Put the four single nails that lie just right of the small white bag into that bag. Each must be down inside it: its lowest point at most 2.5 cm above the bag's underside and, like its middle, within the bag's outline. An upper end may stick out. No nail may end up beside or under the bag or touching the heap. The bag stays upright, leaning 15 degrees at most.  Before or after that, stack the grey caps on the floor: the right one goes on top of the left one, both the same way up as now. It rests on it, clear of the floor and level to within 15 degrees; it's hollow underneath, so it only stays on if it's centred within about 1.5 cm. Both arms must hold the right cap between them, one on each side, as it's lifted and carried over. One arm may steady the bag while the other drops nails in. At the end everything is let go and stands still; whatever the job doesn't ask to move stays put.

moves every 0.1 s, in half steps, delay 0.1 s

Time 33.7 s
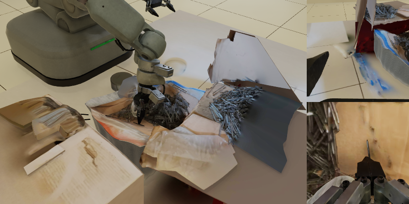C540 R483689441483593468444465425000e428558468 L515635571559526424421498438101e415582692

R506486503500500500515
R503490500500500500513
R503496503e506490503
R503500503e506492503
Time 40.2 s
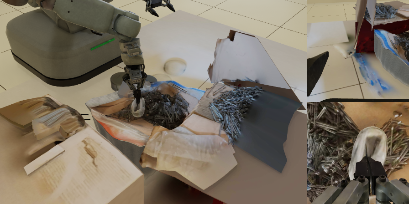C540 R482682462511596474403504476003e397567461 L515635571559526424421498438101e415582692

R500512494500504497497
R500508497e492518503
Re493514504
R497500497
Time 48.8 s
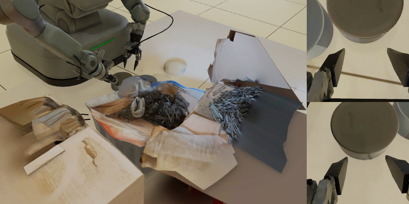C540 R447720546528579555589500455056e384588469 L465720581479588457410500544060e439611682

R501538510 L490536482500502503500e520520483
R501528504 L494528486e523514491
R504516510 L497516489
R510506513e497514509 L494508486
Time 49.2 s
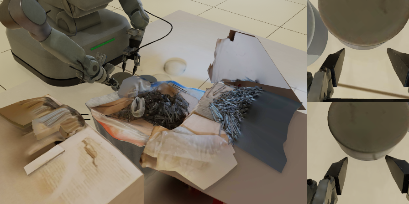C540 R447726549527579556590500456056e387593471 L463726578478588457411499545060e441615679

R511502514e496512507 L494502483
R507500510 L496502484
R506498511 L493500485e514504500
R506498517 L491498483e516504501
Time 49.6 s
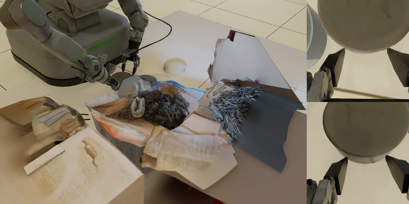C540 R448727550527579555590500456056e387594472 L462727576478588458410499544060e441616677

R507496524 L491496480
R509494528 L489496477
R509492528 L489494477
R507490527 L489494477
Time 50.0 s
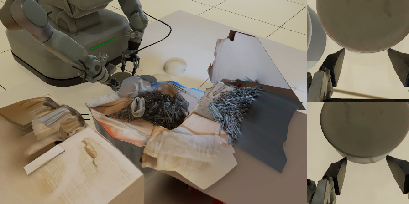C540 R448728550527580553590500455058e388595472 L462727576479589459410499544061e443616677

R507490527506500497500 L489492477e507502499
R507490527506500497500 L489492477e507502499
R507490527506500497500 L490492479
R507490527506500497500 L490492479
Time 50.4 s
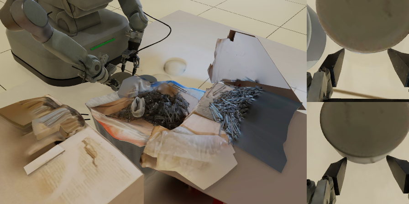C540 R448729550527580553589499455059e387595472 L462727576479589459410499544061e444616678

R507488527506500497500 L490492479
R507488527506498497500 L490492479
R509488525506498497500 L490492479
R507474527506504497500 L491476477494506500500
R506458528506510497500 L493462476494512500500
R506428531507520499500 L498430473494522503500
R510406530506528497500 L507408470494530503500
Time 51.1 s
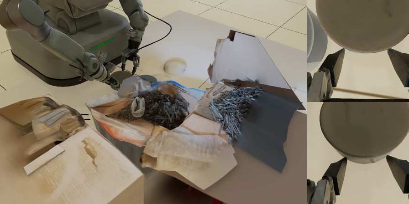C540 R447725550530580552587500450059e384593472 L462724576477589461413499549061e447616678

R536404524506530494500 L534408463493534501500
R555412521506530494500e453488502 L551420460494534500500
R574440516506526494500e476510510 L562450457494530500500
R574462516506524494500 L558472461493528501500
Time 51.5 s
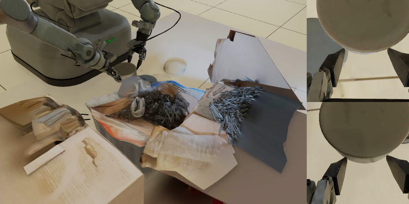C540 R452712550540581544574500433058e375589471 L472710572469589466425498566061e462618678

R567474518506520494500 L546486467494522503500
R569478521506518494500 L548494471497522503500e583510464
R572482518504520496500 L546498470497522503500e589506461
R571482516504518493500 L545498471497522503500
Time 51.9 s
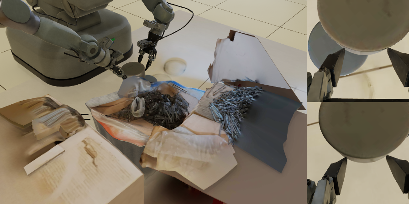C540 R462711549546581537562500422058e375593473 L485708568464588471436499577061e477621671

R550480518504510493500 L518496479497514503500
R544482518504508493500 L511496480497512503500
R544482518504508496500 L510496482499512504500e552492481
R547482515504508496500 L511496480499512504500e558486481
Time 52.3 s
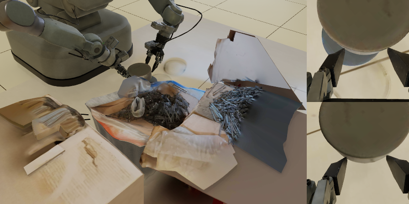C540 R468711549550581532555500416058e377597475 L493709565461589474444499583061e487621666

R543480517504506493500e504518513 L507496482497510503500
R537482517504504493500e500516511 L498496484497508503500
R533482518504504493500 L496496487497508503500
R534480517503504494500 L494496486496508504500e534488491
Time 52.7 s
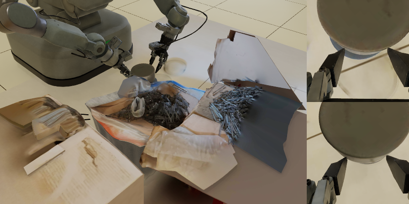C540 R472712549551580530551499414058e377599477 L497709564460589477448499585061e495619663

R531480517504504496500 L493496485497506506500e540484491
R534480517506504494500 L494494486497506503500
R533480515504504493500 L494494486497506503500
R530480515504502493500 L490494487497506503500
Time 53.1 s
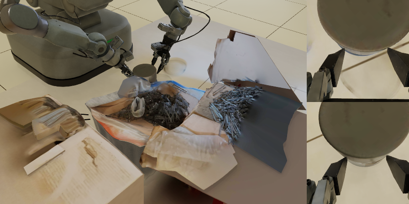C540 R474712549552581528548500412058e378601477 L500709563459589478450499587061e500617661

R527480515503500494500 L486496489e517492494
R521480515503498494500 L480496489e514494497
R523478517503498494500 L482494490
R521478515504498493500 L480494489
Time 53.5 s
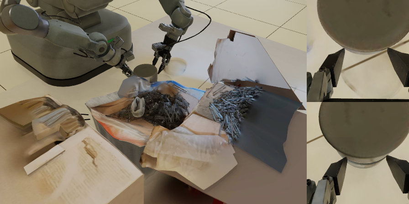C540 R475712549552581528547499412058e378601478 L501709563459589478451499587061e502616661

R521478515506498494500 L480494489
R521478515506500494500 L479494490
R521478515504500493500 L480494489
R521478515503500494500 L480494489
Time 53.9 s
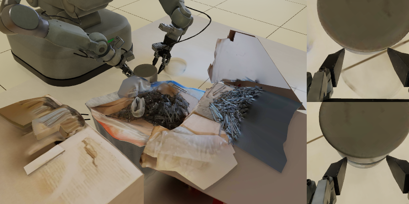C540 R475712549552581528547500412058e378601478 L501709563459589478451499587061e502616661

R521478515503498494500 L480494489
R521478515504498493500 L480494489
R523478514504498493500 L480492489
R521478515504500493500 L480492489
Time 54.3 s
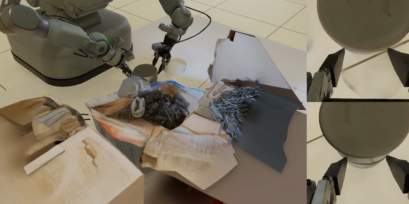C540 R475712549552581528548499412058e378601478 L501709563459589478451499587061e502616661

R521478515503500494500 L480492489
R521478515503500494500 L480492489
R521480515506498494500 L480492489
R521480515506498494500 L480492489
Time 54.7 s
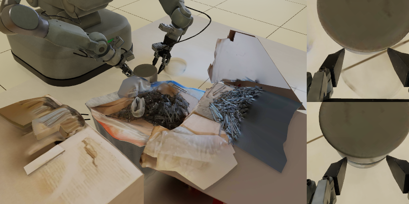C540 R475712549552581528547499412058e378601478 L501709563459589478451499587061e502616661

R523480514503500494500 L480492489
R523478514503500494500 L480492489
R521478515503500494500 L480492489
R521478515504498493500 L480492489
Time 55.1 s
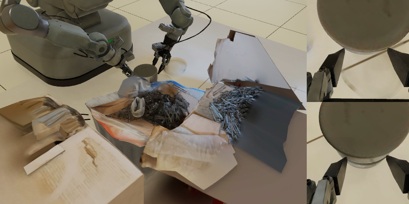C540 R475712549552581528547499412058e378601478 L501709563459589478451499587061e502616661

R521478515504498493500 L480494489
R521484515504500493500 L480496489
R521488515504500496500 L480500489
R520494514504500496500 L479508487
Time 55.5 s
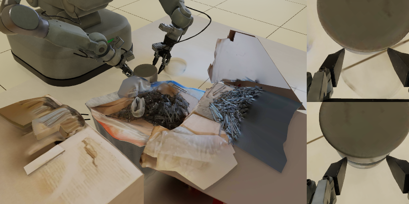C540 R475712549553580528547499412058e378601478 L501710563459589478451499587061e502616661

R520496514503498494500 L479510487
R520496514503498494500 L477510489e513494496
R521496515503500494500 L479508490e516492496
R521494518506500494500 L479508493
